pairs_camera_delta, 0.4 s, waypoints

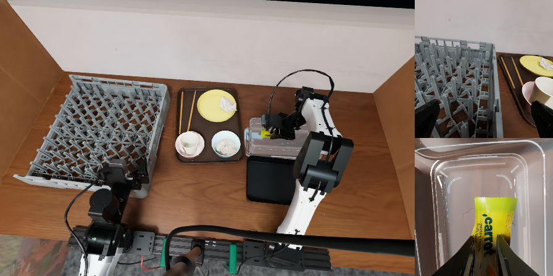R 272 -12 880, -34 39 85, 11 -89 45, 20. L -255 76 715, 9 -80 59, 100 4 -9, 91. Camera 849, 1 -46 -89

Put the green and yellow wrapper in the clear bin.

R: position x=+0 y=+17 z=+23 rotation rx=-1.1 ry=-0.1 rz=+0.6 grip=-5 | L: position x=+0 y=+0 z=+0 rotation rx=+0.1 ry=+0.0 rz=+0.0
